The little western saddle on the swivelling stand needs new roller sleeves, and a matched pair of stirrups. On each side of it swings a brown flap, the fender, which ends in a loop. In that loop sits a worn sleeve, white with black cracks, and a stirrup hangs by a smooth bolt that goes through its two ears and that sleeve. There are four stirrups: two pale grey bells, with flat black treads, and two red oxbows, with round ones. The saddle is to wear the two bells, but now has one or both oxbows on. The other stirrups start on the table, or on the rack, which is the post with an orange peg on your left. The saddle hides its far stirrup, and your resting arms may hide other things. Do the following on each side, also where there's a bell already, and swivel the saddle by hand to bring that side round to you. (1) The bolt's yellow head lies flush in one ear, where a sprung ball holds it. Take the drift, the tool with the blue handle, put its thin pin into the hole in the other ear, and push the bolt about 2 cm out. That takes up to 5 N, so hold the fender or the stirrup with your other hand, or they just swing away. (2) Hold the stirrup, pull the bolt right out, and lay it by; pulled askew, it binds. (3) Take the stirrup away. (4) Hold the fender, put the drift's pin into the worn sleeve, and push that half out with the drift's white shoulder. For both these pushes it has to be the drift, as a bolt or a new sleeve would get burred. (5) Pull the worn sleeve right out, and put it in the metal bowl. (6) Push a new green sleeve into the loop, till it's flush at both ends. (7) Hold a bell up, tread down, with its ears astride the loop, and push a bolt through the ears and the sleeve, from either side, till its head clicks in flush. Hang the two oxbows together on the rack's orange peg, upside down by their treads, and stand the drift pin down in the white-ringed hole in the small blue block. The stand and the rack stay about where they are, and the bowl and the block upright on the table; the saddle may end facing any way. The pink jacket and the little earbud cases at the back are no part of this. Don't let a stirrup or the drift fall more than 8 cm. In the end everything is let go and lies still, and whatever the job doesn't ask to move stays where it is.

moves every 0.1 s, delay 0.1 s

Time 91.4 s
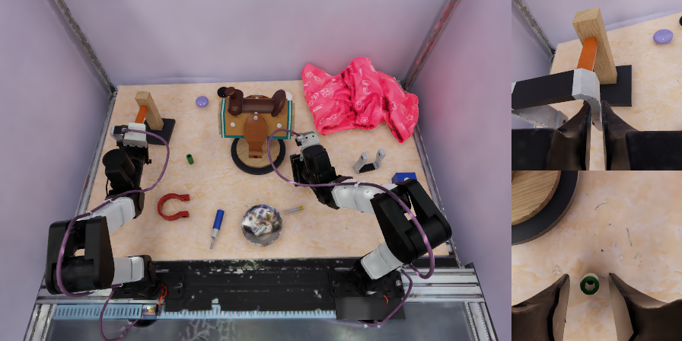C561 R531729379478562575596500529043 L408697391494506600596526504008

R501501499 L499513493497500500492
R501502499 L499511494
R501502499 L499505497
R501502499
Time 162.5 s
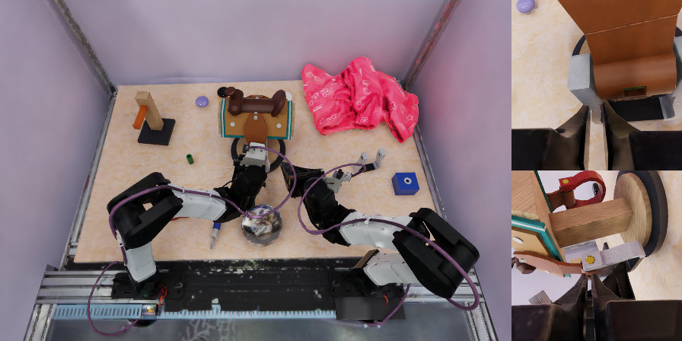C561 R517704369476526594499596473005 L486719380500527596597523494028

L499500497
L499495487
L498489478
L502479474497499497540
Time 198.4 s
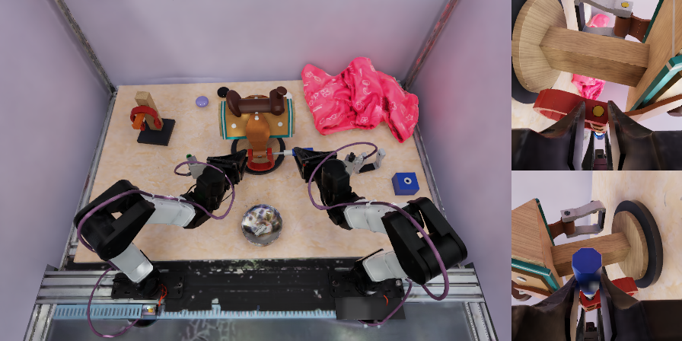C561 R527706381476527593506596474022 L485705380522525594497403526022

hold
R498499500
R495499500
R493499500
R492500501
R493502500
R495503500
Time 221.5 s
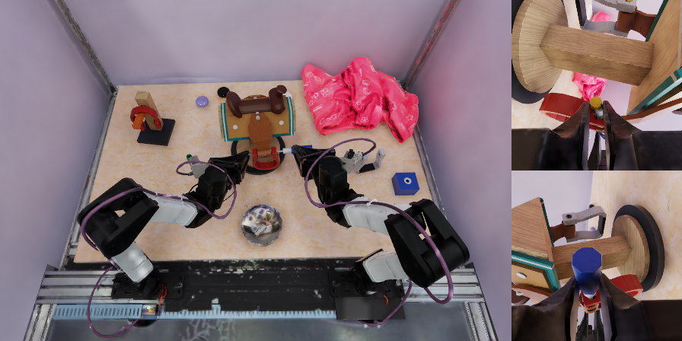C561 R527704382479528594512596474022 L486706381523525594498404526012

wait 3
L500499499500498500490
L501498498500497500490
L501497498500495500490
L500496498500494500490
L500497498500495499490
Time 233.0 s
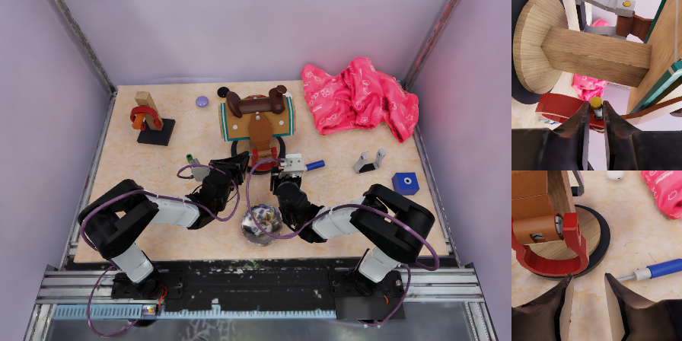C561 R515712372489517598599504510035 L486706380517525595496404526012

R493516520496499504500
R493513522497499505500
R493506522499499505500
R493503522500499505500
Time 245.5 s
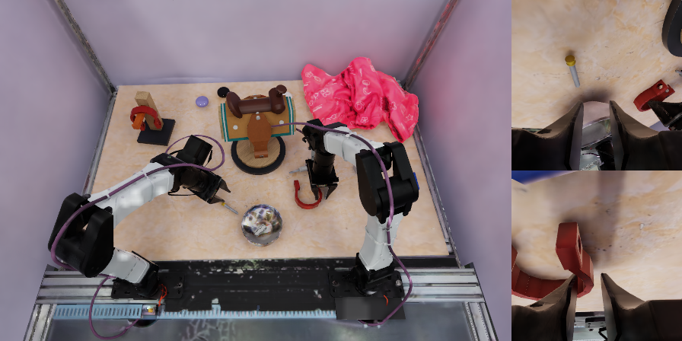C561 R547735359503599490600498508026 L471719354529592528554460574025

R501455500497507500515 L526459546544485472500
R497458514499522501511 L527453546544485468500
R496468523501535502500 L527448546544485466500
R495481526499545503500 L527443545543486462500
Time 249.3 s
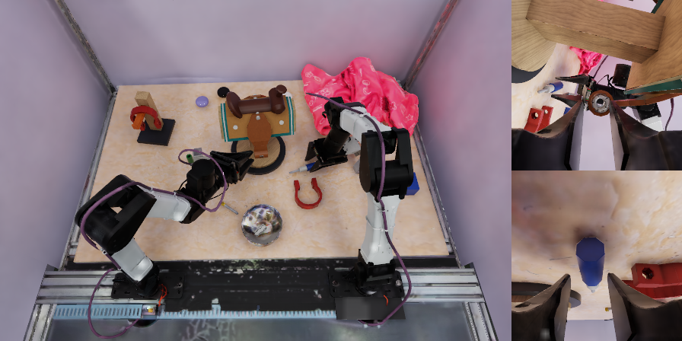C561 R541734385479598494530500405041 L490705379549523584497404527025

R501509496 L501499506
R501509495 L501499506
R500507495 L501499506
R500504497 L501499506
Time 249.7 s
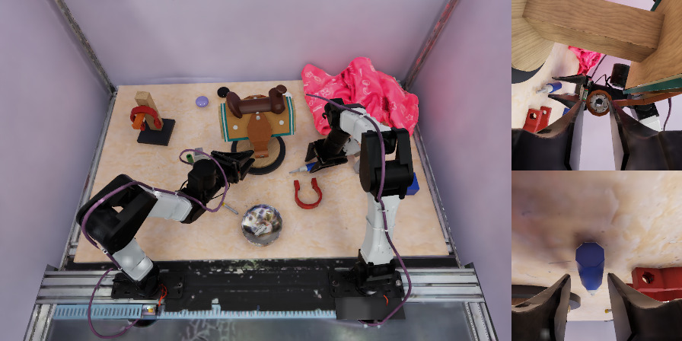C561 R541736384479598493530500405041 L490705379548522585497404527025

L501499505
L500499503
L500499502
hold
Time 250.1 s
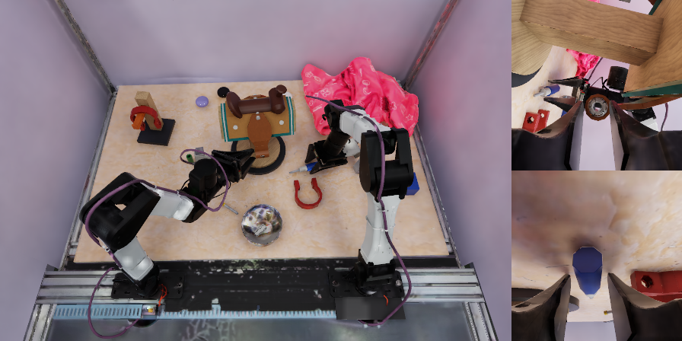C561 R541736384479598493530500405041 L490705380548521585496404526025

hold
hold
hold
R500500500500499500467
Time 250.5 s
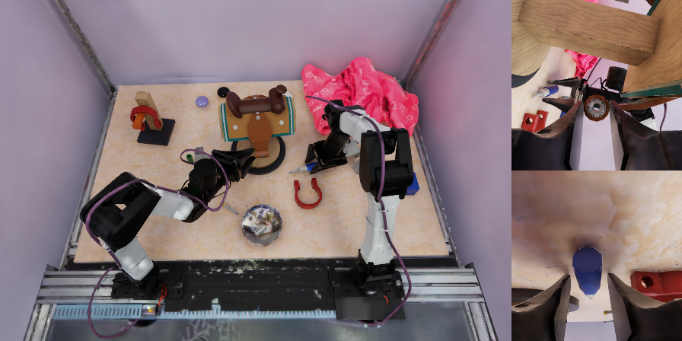C561 R541736384479598493530500405041 L491704380547521586495403526025

R500500500500499500467
R500500500500499500477
R500501500500500500488
R500501500500500500488
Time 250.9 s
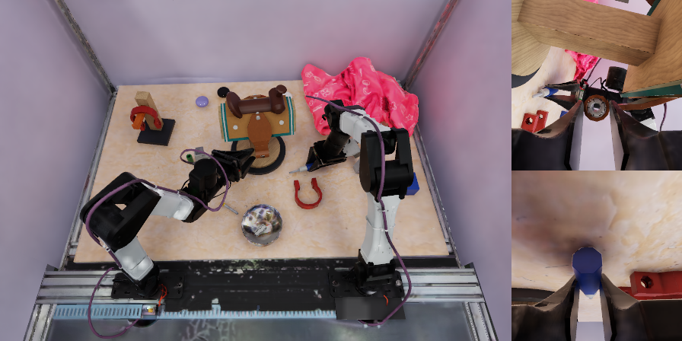C561 R541736384479598493531500405022 L491704380547521586495403526025

R500501500500500500488
R500498500
R500495500
R500493500
R500490500
R500470499501500500490
R499451498503500500490
R497432491519501501490
R495416486535502502490
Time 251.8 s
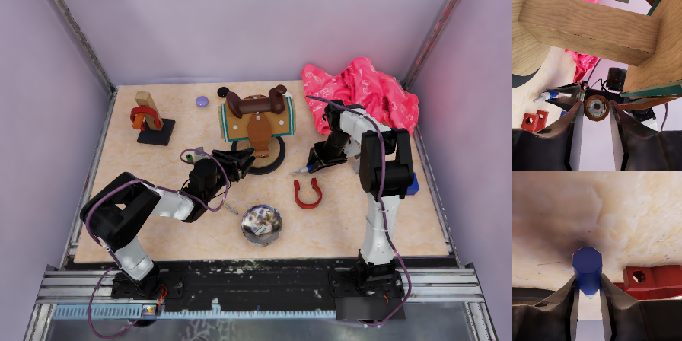C561 R542732382479598492531499405022 L491705380547521586495403526025

R494414480548504503490
R491420486554505505490
R488435499555506507490
R488445506554507509490
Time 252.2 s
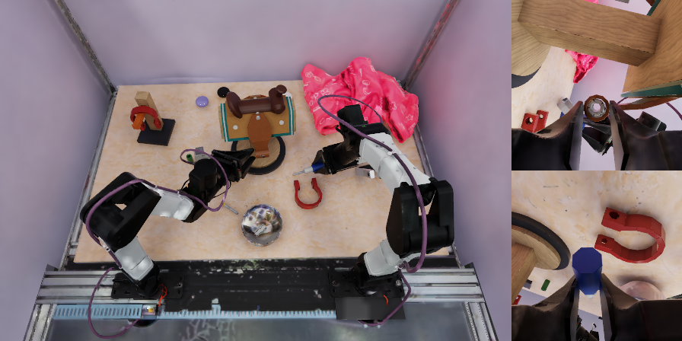C561 R542710368476591535529541413022 L491705380547521586495403526025

R487450514554508512490
R486448520556508515490
R485459536557508518490
R484469549557508520490
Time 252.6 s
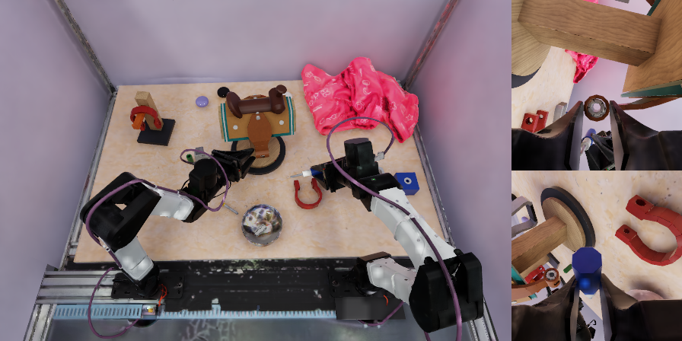C561 R539706365472566570520575437022 L491705380547521586495403526025

R480480557548506518490
R475482559542505516490
R467473550537503514490
R462465540532502512490
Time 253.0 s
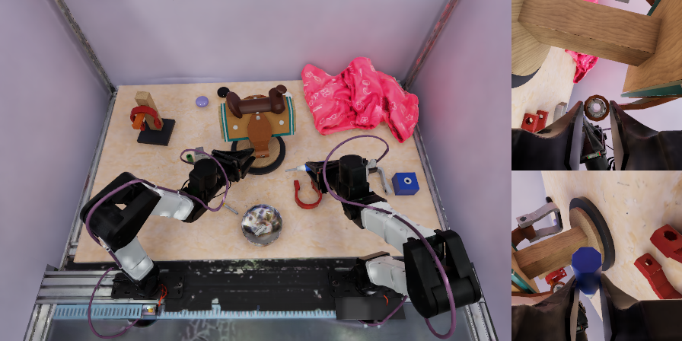C561 R535716376471549582513587452022 L491705380547521586495403526025

R469456528528502511490
R483447521524503510490
R495448518520505509490
R498459514515504508490
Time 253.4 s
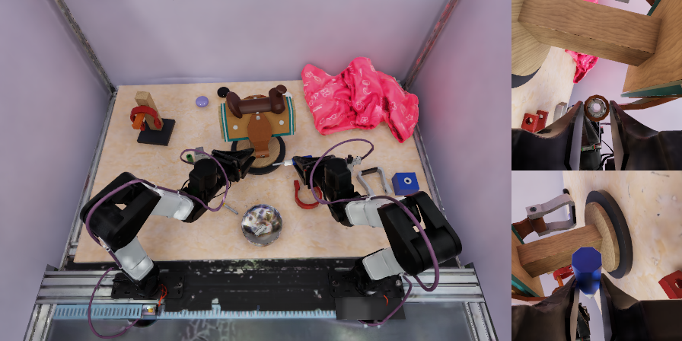C561 R528715380468538587511592463022 L491705380547521586495403526025

R498464511513503507490
R497466510512502507490
R496469508511501506490
R496475506509500504490
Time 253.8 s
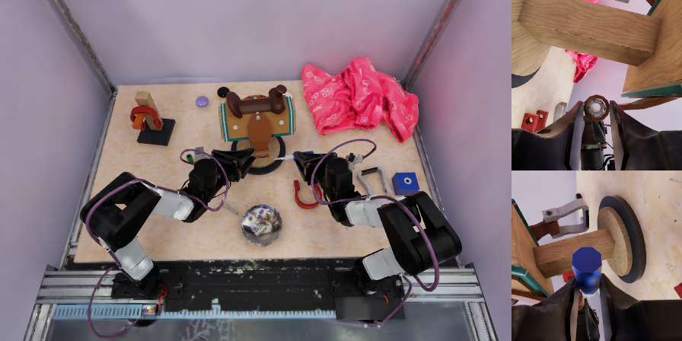C561 R528711381470533589507594468022 L491705380547521586495403526025

R496480504506500503490
R497486503504500502490
R498492502
R499496503
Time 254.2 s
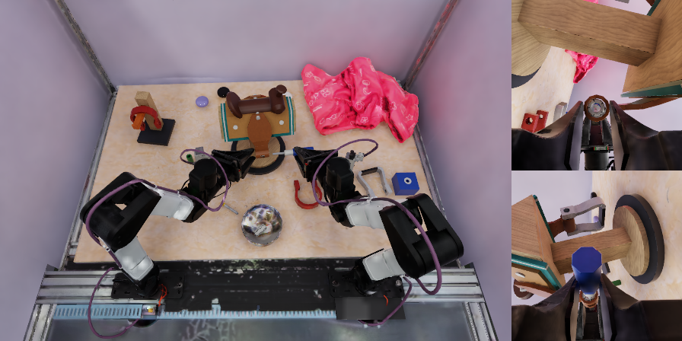C561 R527706382469526592503597474022 L491705380547521586495403526025

R499499502
hold
R500503500
R500504499
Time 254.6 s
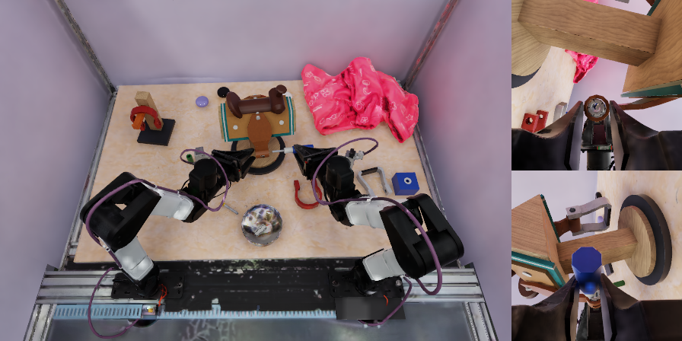C561 R527705383469524592503597475022 L491705380547521586495403526025

R500504499
R500504499
R500504499
R500504499
R500504499
R500504499
R500504499
R500504499
R500504499
R496505502499499497490 L501500500
R491507504499499494490 L502500500
R492506504499499495490 L502500500
R495503504500499496490
R500501503501500497490
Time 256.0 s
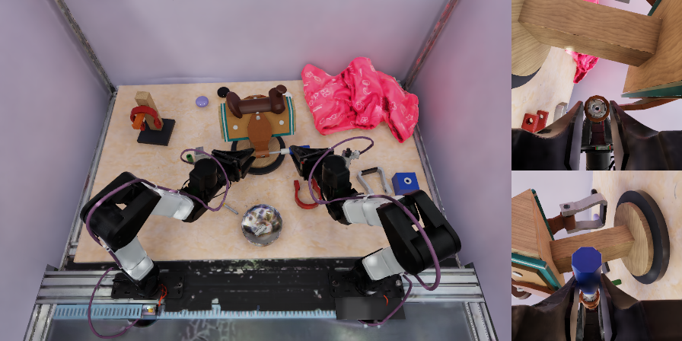C561 R525706383468526591505596474022 L491705380547521586496404526025

R501501502501500497490
R501501503
R501499502
R501500502
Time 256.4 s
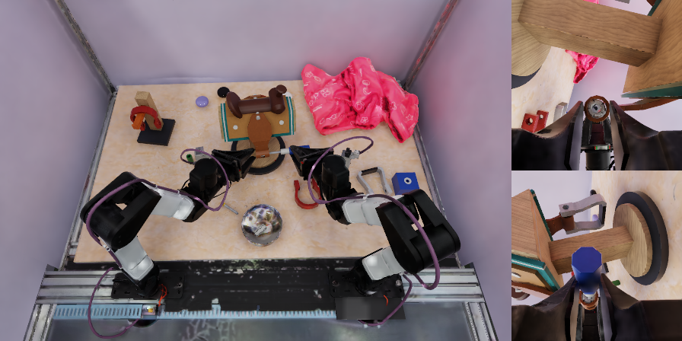C561 R525706383469527591506596474022 L491705380547521586496404526025

hold
hold
hold
hold
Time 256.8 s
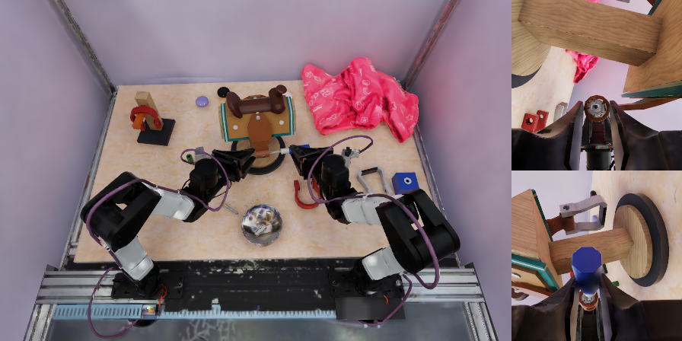C561 R525706384469526591508596475022 L491705380547521586496404526025

R494500499
R488500498
R484500498
R480501496500499499490
R480501496
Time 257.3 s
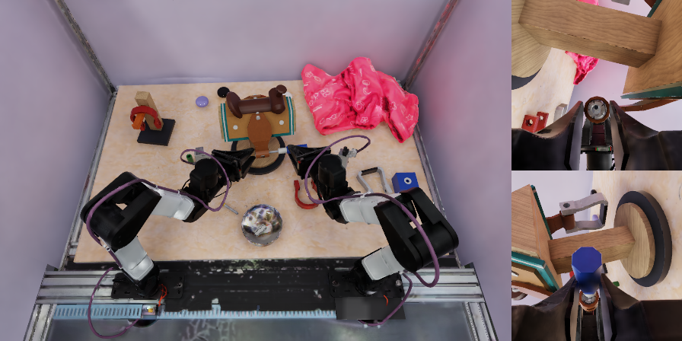C561 R521706384468526591509597475022 L491705381547521586496403526025

R483501497
R489502497
R494502498
R495502498 L502500500
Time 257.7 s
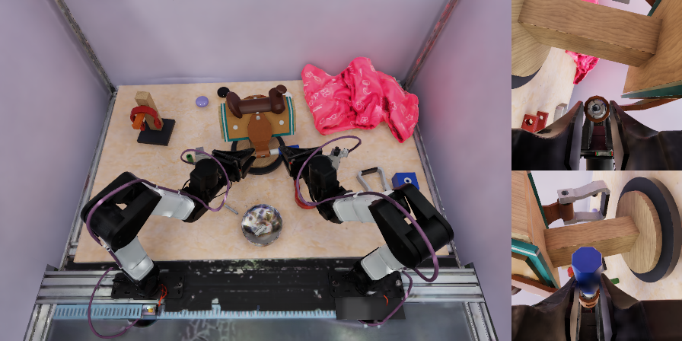C561 R517706383468526591510597476022 L491705380547521586496403526025

R493502497 L503500500
R489502496 L503500500
R488502496
R486502496
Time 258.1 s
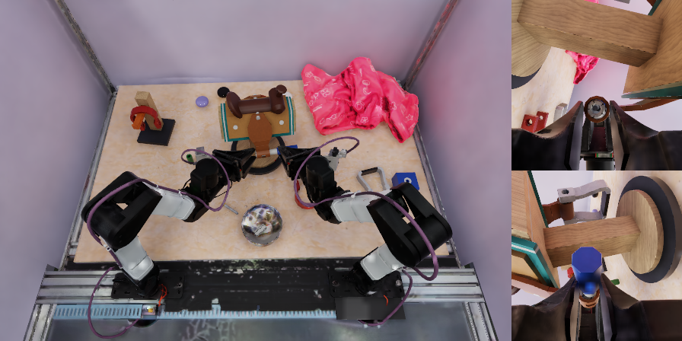C561 R515706383470526592510597476022 L491705381547521586496403526025

R485503495
R485503495
R485503495
R487503495
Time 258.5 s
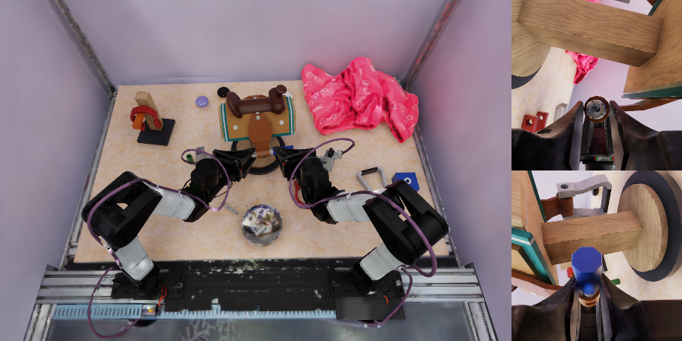C561 R512706383470526592510597477022 L491705381547521586496403526025

R492502496
R495502496
R495502496
R495502496
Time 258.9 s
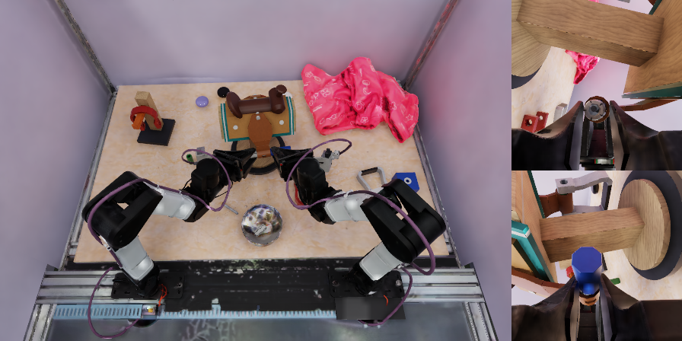C561 R511706382471525592511597477022 L492705381547521586496403526025

R495503496
R495502496
R495502497
R496502497
R496502497
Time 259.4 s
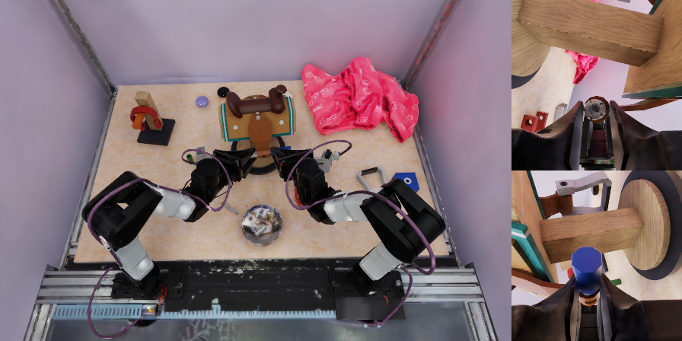C561 R511706382471526592509597476022 L492705381547521586496403526025

R496502497
R496502497
R496502497
R496502497
R496502497
R497502498
R497502498
R497502498
R497501498
R497501498
R497501498
R497501498
R497501498
R499502501499498500490 L500501500500501498500
R500502504499496501490 L501502501500501497500
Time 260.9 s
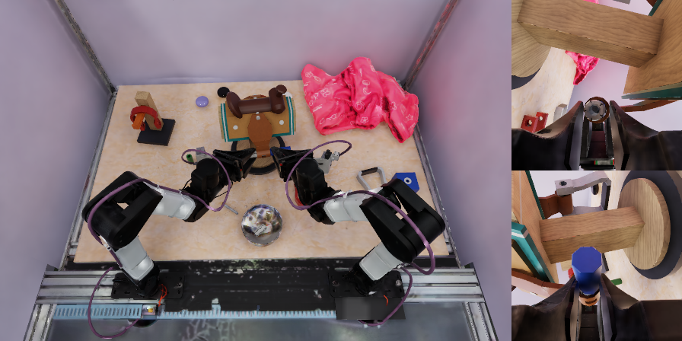C561 R511706382471526592508597476022 L491705381546521586495404526025

R500502503499497501490 L501502501500501497500
R502501503 L502501499501502497500
R504501504 L504499498501503498485
R504501504 L504499497501503499485
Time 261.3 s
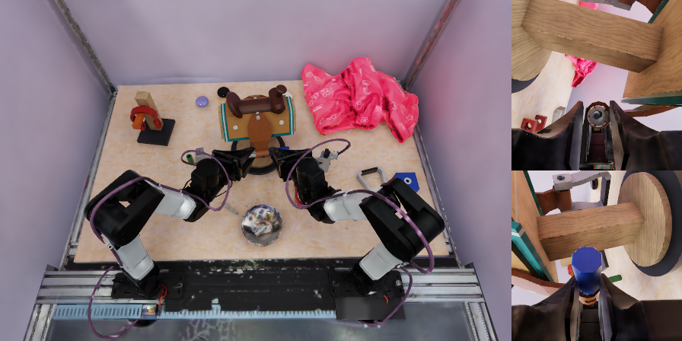C561 R509707382468526591508596475022 L491705382545520587493404526022

R504501503 L504500496501503499489
R504501504 L504500496501503499492
R504501504 L504500496501503499492
R504501504 L504500496501503499492
R504501504 L504500496501503499490
R504501504 L504500496501503499490
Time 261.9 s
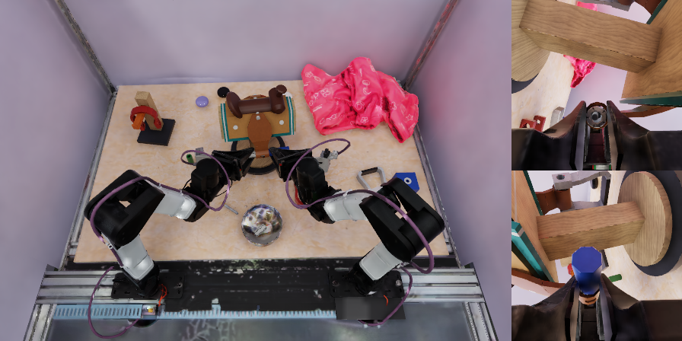C561 R509707382468526591508596475022 L490705382545520587493404526020

R508501504 L504500496501503499490
R513501505 L504500496501503499490
R516500505 L504500496501503499490
R520500505 L504500496501503500490
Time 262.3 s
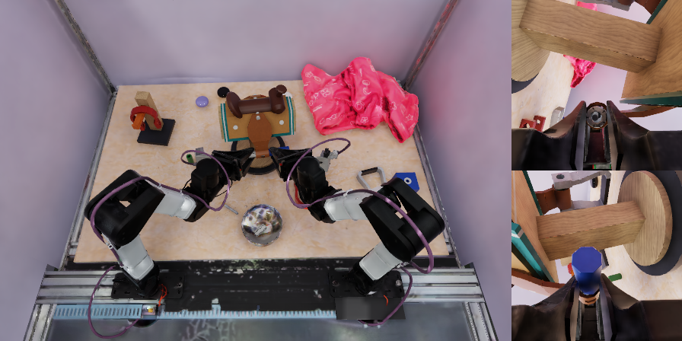C561 R510707382466527590508596475022 L491705382545520587492404526019

R524500505 L503500496501503500490
R527500505501503498490 L503500496
R530500505501504498490 L503500497
R533500504501505497490 L502500497
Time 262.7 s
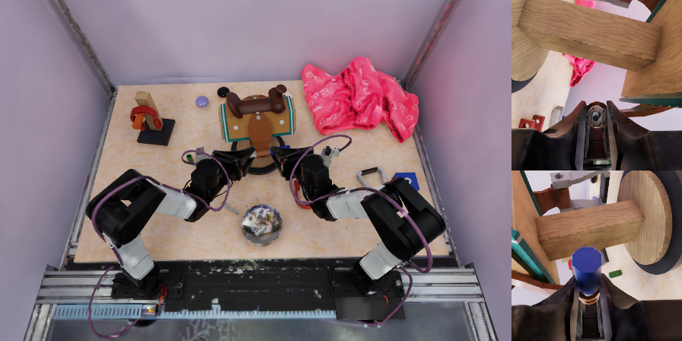C561 R510707383462527589508596474022 L491705382546519587492404526019

R530500503502506497490 L502500497
R528500502502507497490 L502500497
R525501502502507497490 L502500497
R525500503502508497490 L502500497
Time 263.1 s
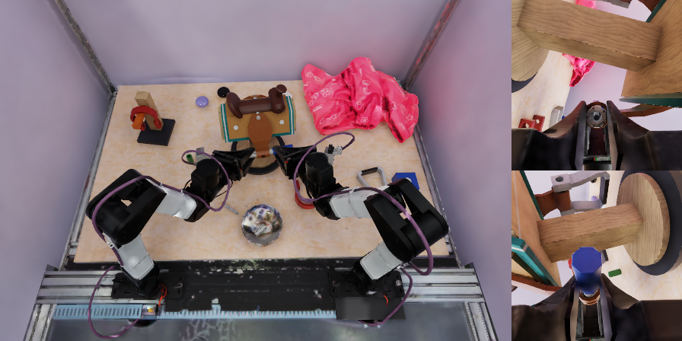C561 R512707383461527588508596474022 L491705382546519587492404526019

R525500503502507497490 L502500497
R525501502502507497490 L502500497
R521501502502507497490 L502500497
R517501502502506498490 L502500497
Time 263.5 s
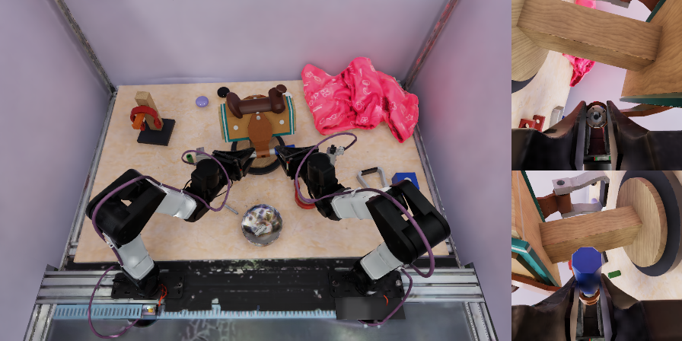C561 R514706383463527589508596474022 L491705382546519587492404525019

R514501502501505498490 L502500497
R511501502501504498490 L502501497
R508501503501503498490 L502500497
R505502503500503499490 L502500497
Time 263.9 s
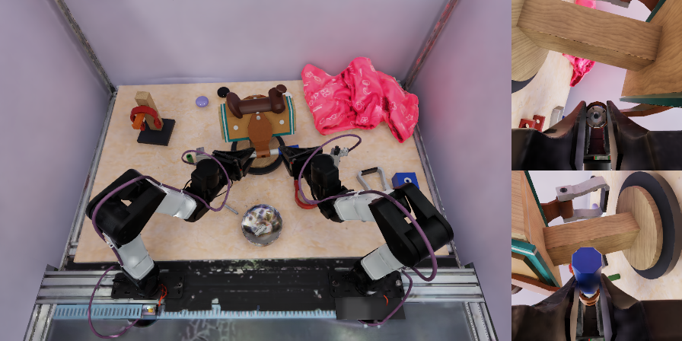C561 R517706383465526590508596475022 L491705382546519587492404525019

R504502502 L502500497
R503502502 L502501497
R503502502 L502500497
R503502502 L502500497
R502502502 L502500497
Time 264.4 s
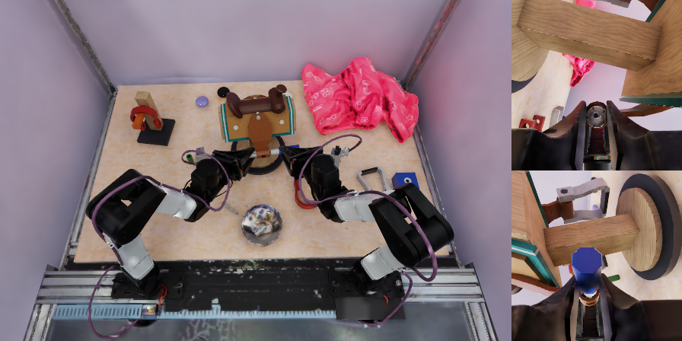C561 R517706383465526590509597475022 L491705382546519587492404525019

R502501502 L502500497
R501501502 L502501497
R501501502 L502500497
R501501502 L502500497
R501501502 L502501497
R501501502 L502500497
R501501501 L502501497
L501501497
R508500502 L501501499
R516500503 L500501501
